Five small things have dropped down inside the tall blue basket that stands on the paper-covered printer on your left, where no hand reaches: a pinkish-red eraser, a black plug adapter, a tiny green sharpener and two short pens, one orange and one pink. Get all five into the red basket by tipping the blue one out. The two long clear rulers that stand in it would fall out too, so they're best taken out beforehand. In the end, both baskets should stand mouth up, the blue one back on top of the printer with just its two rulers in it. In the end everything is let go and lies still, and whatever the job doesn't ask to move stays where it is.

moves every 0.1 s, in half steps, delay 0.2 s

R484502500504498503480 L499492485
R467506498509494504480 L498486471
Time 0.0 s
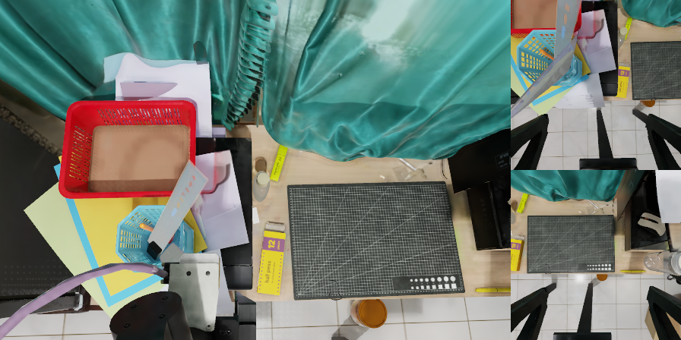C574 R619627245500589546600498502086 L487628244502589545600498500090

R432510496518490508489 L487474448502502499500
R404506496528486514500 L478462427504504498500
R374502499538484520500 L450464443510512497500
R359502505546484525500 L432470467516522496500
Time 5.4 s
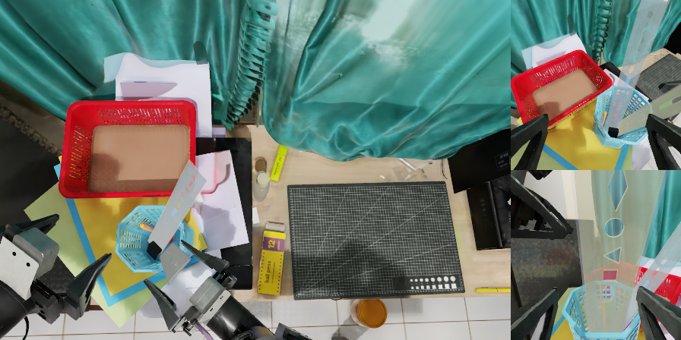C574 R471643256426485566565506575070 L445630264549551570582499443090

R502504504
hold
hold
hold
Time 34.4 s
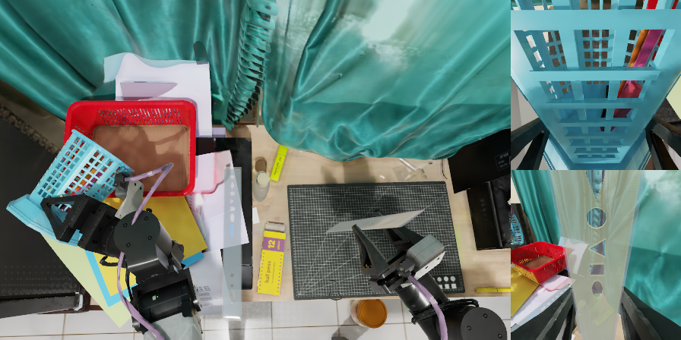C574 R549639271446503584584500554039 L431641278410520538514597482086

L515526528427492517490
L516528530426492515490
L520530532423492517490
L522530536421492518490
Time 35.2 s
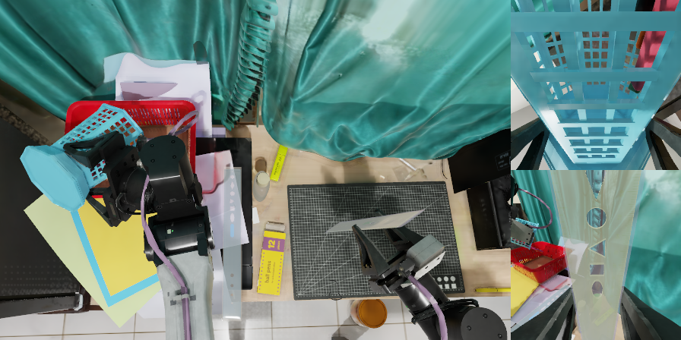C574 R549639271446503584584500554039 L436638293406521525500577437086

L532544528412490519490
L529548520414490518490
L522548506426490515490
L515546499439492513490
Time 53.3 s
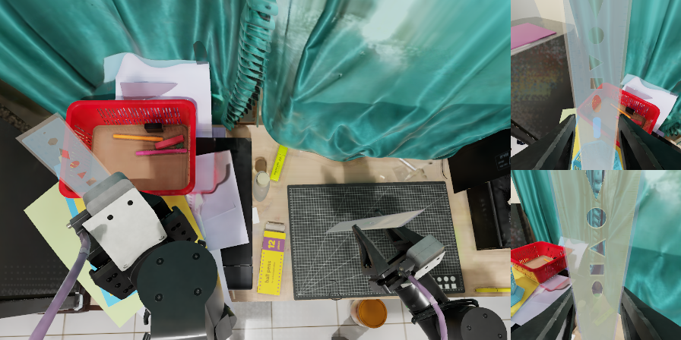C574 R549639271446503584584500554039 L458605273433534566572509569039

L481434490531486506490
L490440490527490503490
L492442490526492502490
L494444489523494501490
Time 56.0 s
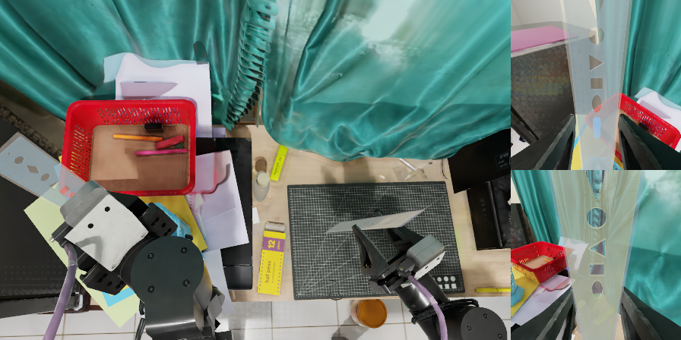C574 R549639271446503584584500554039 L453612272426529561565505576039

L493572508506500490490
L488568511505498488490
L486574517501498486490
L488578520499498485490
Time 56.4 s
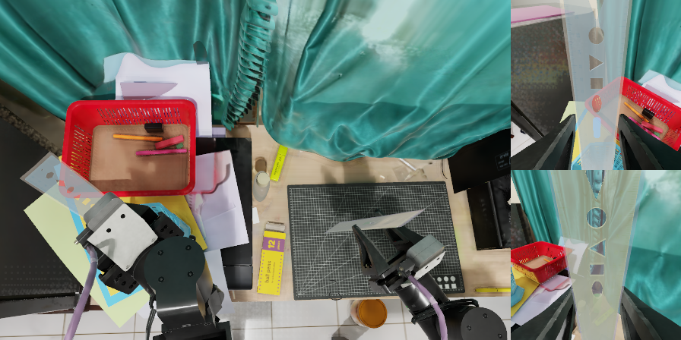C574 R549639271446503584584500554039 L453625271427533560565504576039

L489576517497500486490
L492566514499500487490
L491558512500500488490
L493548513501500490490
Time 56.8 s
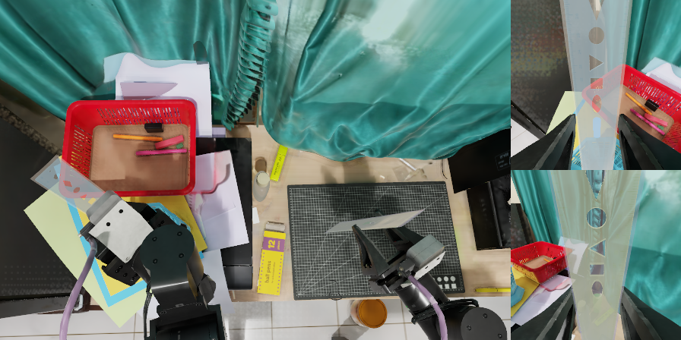C574 R549639271446503584584500554039 L450636273429540558565503576039

L495542512500500491490
L498530508502498495490
L498520505
L499514503
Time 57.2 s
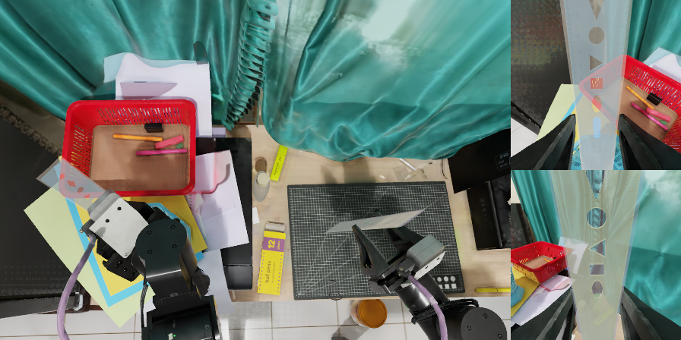C574 R549639271446503584584500554039 L450642275431544558565502576039

L499512503
L498512501
L498514501
L498512501
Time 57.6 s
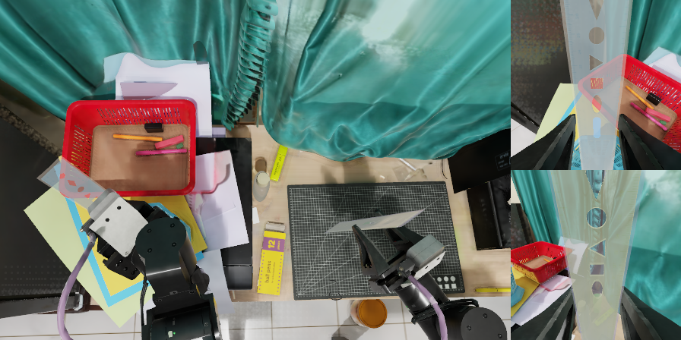C574 R549639271446503584584500554039 L450642275431543558565501576039

L498508501
hold
hold
hold
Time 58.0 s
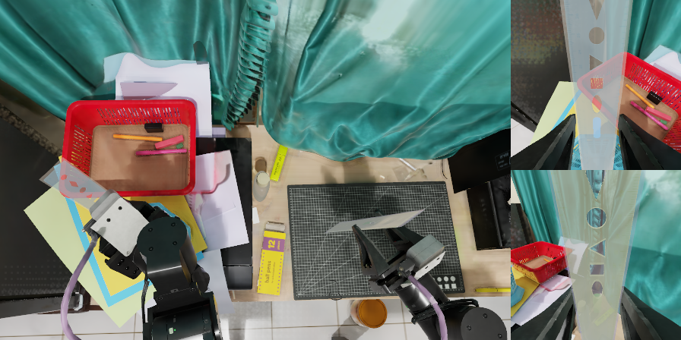C574 R549639271446503584584500554039 L449644275431544558564500577039

hold
hold
L499500498498500501527
L499500498498500501527
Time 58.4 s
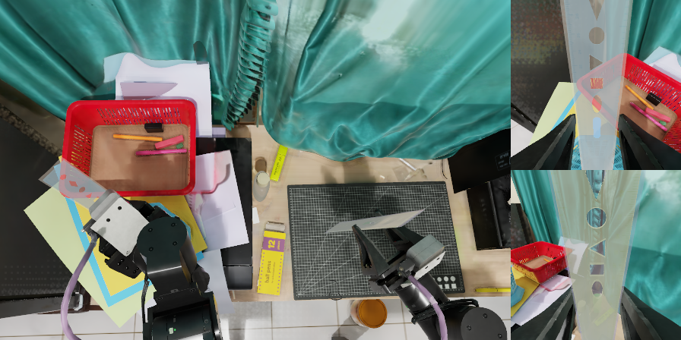C574 R549639271446503584584500554039 L449643275431543558564500577042

L499500498498500501518
hold
hold
hold
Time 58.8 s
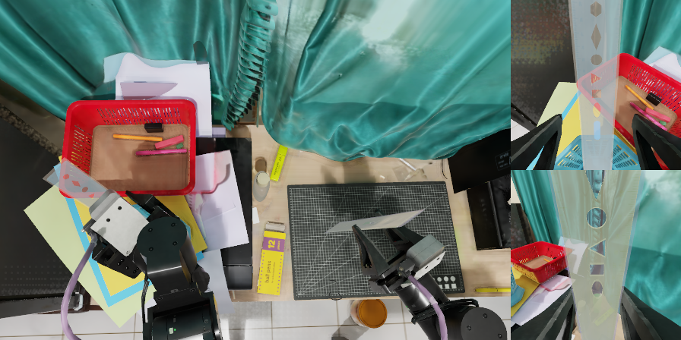C574 R549639271446503584584500554039 L449643275431543558564500577064

R489488497 L512492489
R476478493500498500490 L526484477
R455454488500494500490 L544470455497504499500
R437428485501492502490 L559454438499508498500
R419402478504490503490 L538450436498522496500
R412392473501490502490 L510460440493532495500
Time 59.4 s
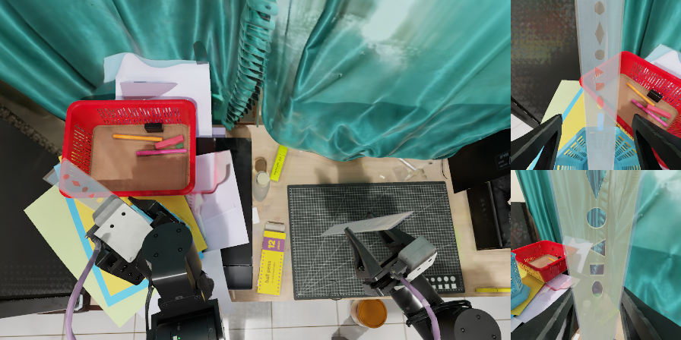C574 R541633269442503581581500558039 L454638269432543560566500575064

R408394473499490498490 L474482453485548494500
R408400473496492497490 L460498465478562494500
R409412475495492496490 L460504476477576492500
R404426480492492493490 L472496486480588493500
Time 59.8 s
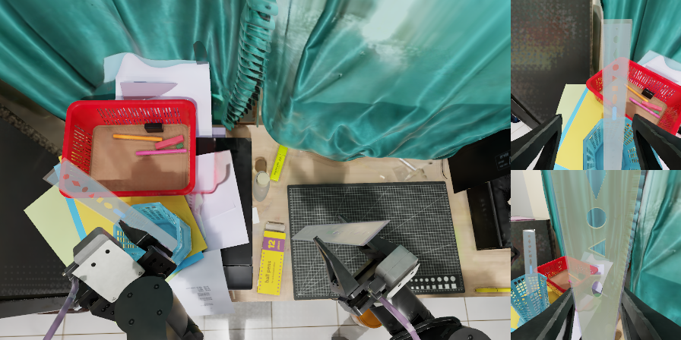C574 R526615264435497576576500565039 L447633260439545565573500569064

R396452489490492490490 L477476495486598492500
R389468493489492488490 L478470498489604492500
R384486497491494487490 L490476499491598491500
R382494501492494489490 L505482497492592490500
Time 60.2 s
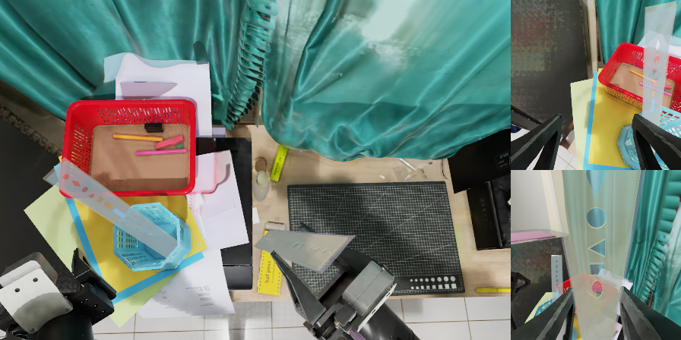C574 R505598260429496570570500571039 L429631254466556576592503540064

R386504508492496490490 L529486498497576490500
R388510512493496492490 L536486499500560491500
R391516514496496493490 L545490498502542492500
R390518515496496493490 L542488502503530494500
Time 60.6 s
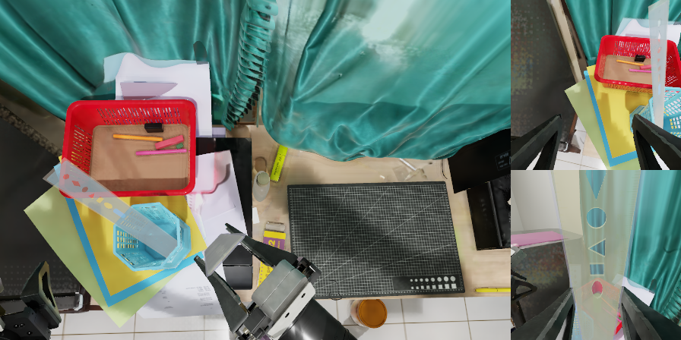C574 R488595260426498567567500574039 L425631253488560579599502513064

R398518513496496493490 L536488503505520493500
R406518511496496493490 L528486505506514494500
R433520507496498493490 L522484506506512494500
R453520505496500493490 L519484506506510494500
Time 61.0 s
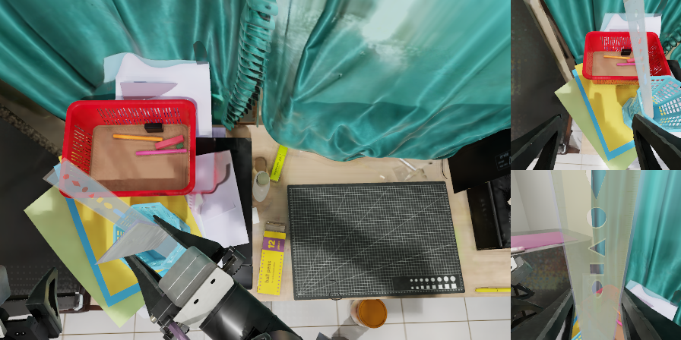C574 R470596262423498564564500577039 L428631252495561579600501505064

R478520505496502493490 L515486506504508495500
R489518504497502495490 L511492503503504496500
R495516503497502495490 L506498503
R495514503
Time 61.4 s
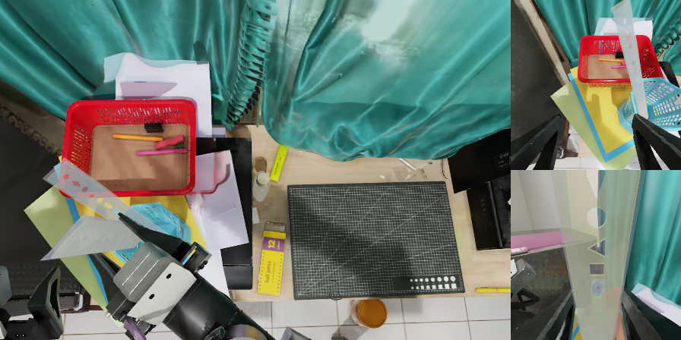C574 R465596262422499563563500578039 L430629253500559581600499501064

R495514503
R495512503
R496510502
R496510502
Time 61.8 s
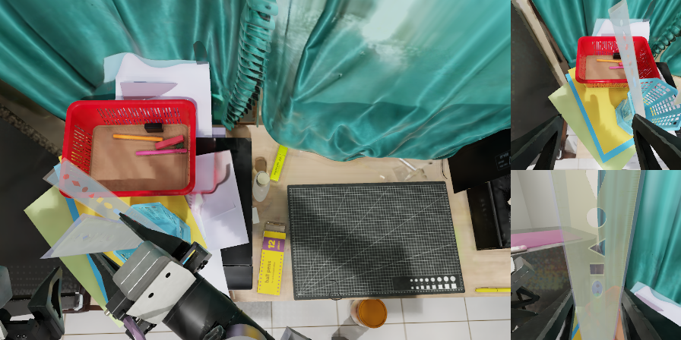C574 R465597262423501564564500577039 L430629253500559581600499501064

R497506499
hold
hold
hold
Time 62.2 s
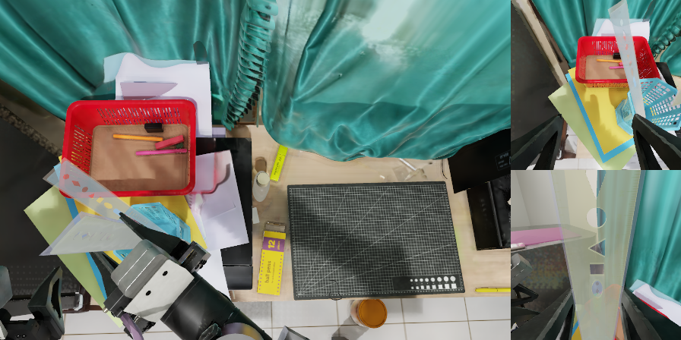C574 R464599263423502564564499577039 L430629253500559581600499501064

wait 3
R503512501
R505528497
R509562495502500504490
R516578491503500505490
R526560486507500512490
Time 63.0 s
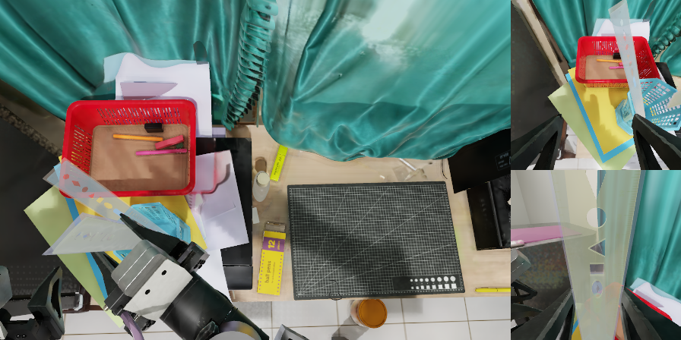C574 R463607263423505564564499577039 L430629253500559581600498501064

R531524481513500523490
R532494480516500530490
R532484480519500531490
R528482480518500529490
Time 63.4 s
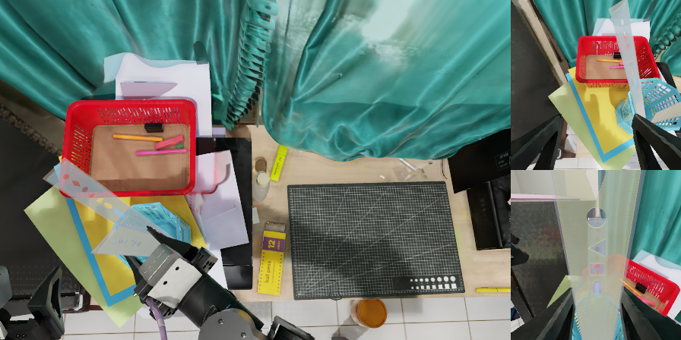C574 R465632262424511563564498577039 L430629253500559581600498501064

R527486483516500525490
R522482486515500524490
R519488489512500521490
R515492490509500516490
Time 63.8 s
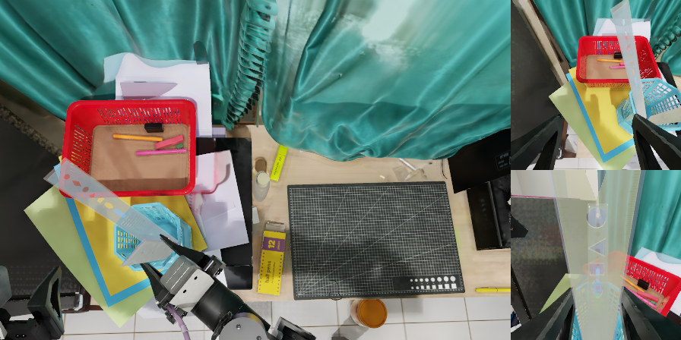C574 R468638260423503564564499577039 L430629253500559581600499501064

R511502492507500512490
R508506493504500507490
R507508496
R505510497
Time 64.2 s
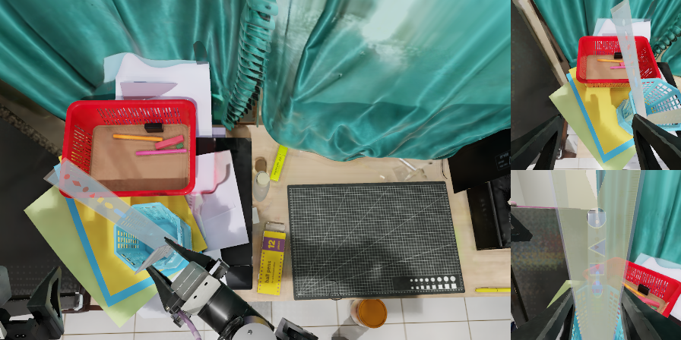C574 R469636259423496564564500577039 L430629253500559581600499501064

R505514497
R505516497
R505516497
R505514497
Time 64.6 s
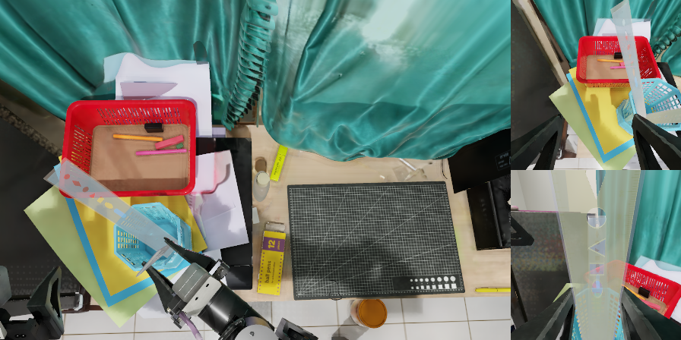C574 R469636259423495564564500577039 L430629253500559581600499501064

R504508498
hold
hold
hold
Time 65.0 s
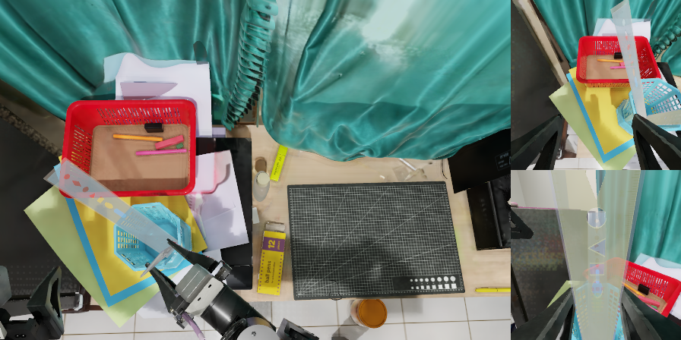C574 R470638259423496564564500577039 L430629253500559581600499501064

hold
hold
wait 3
R500500500500500500527
R500500500500500500527
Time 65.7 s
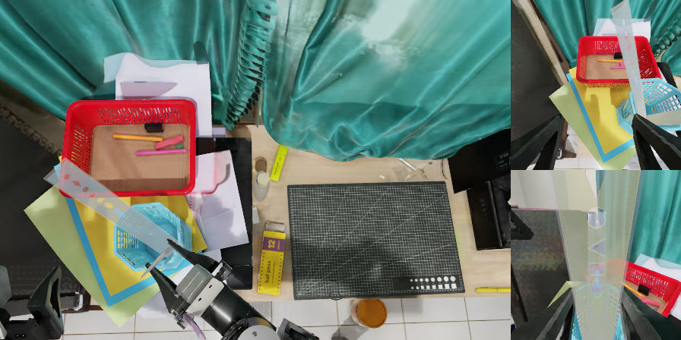C574 R470638259423495564564500577039 L430629253500559581600499501064

R500500500500500500519
hold
hold
hold
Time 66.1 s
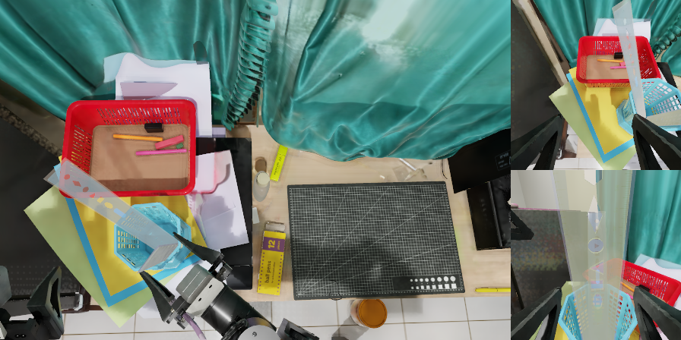C574 R470638259423495564564500577065 L430629253500559581600499501064

R510502492
R520502482
R543498465
R560474451
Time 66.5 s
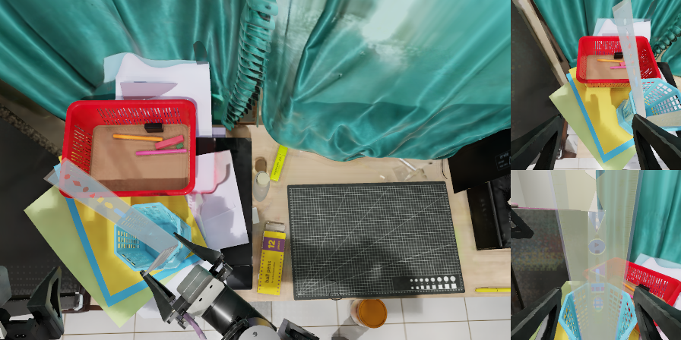C574 R471643257423499564564499577065 L430629253500559581600499501064

R575440438506500511500
R581414435510500518500
R575414441511502519500
R568428449510502518500
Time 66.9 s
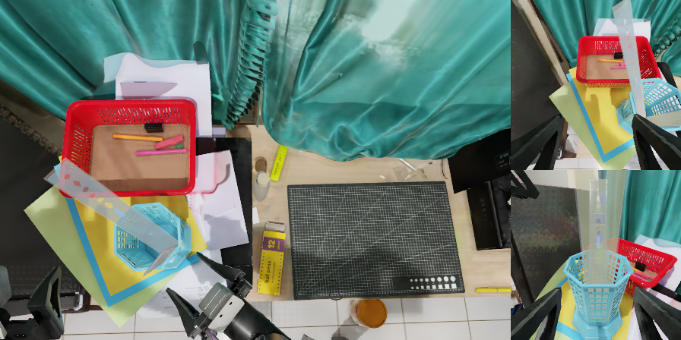C574 R481647249422503563563498578065 L430629253500559581600499501064

R549444464508502514500
R537454475506502511500
R521454488506502511500
R515456494505502509500
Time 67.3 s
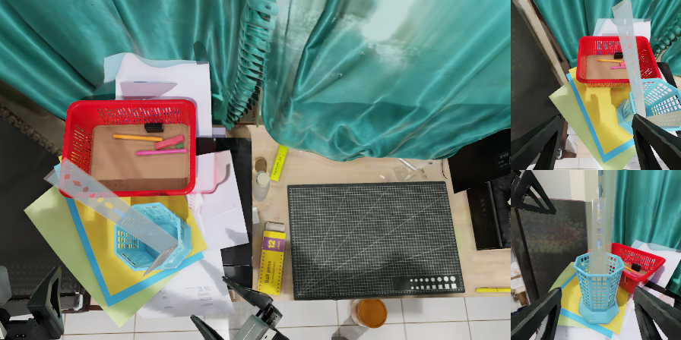C574 R489643242423499563563499577065 L430629253500559581600499501064

R510456497505502509500
R510458497505500509500
R509458495505500509500
R509460495504500507500
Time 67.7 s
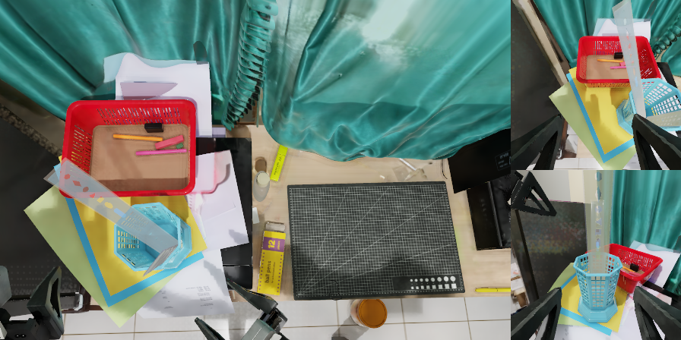C574 R490642241423499564564499577065 L430629253500559581600499501064

R505462497504500507500
R504476498
R500494500
R498504501
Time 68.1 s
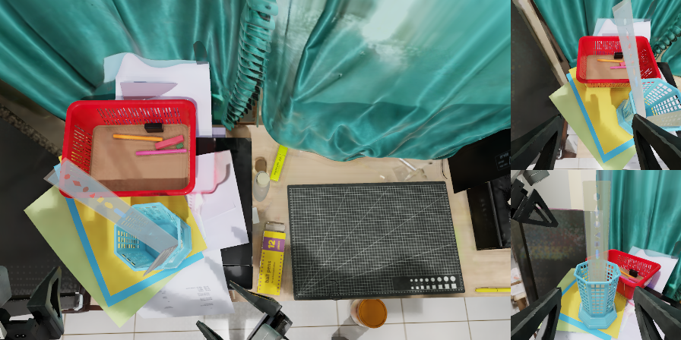C574 R491637241423494564564500577065 L430629253500559581600499501064

R498504501
R498504501
R498504501
R498504501
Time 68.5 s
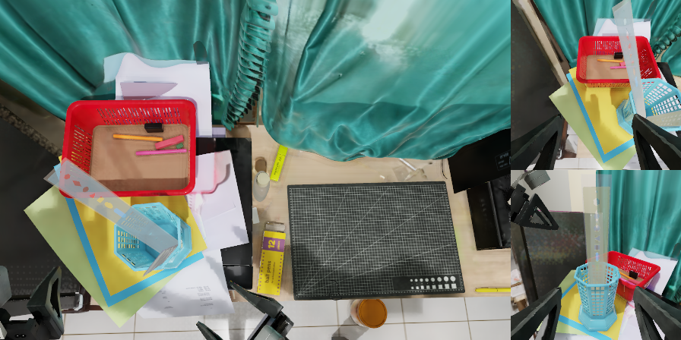C574 R491637241423494564564500577065 L430629253500559581600499501064

R498504501
R498504501
R498504501
R498504501
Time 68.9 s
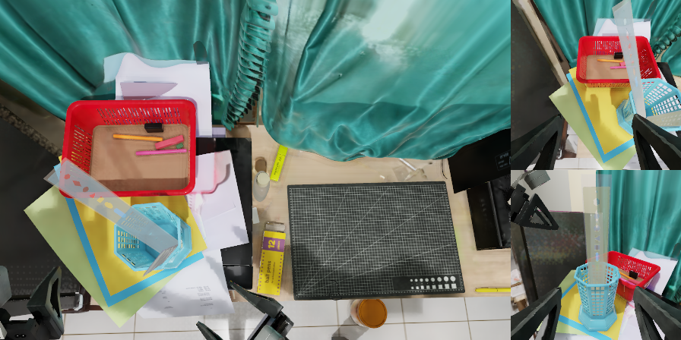C574 R491637241423494564564500577065 L430629253500559581600499501064

R498504501
R498504501
R498504501
R498504501
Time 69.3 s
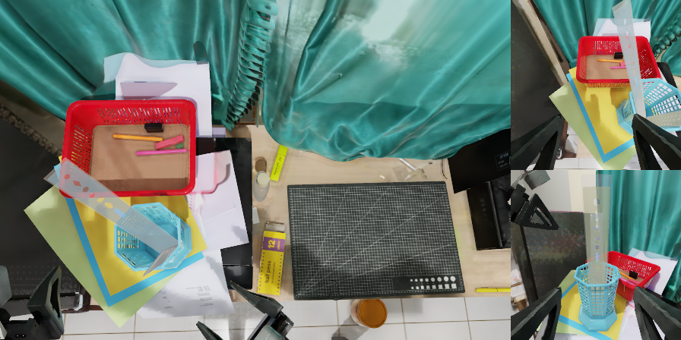C574 R491637241423494564564500577065 L430629253500559581600499501064

R498504501
done
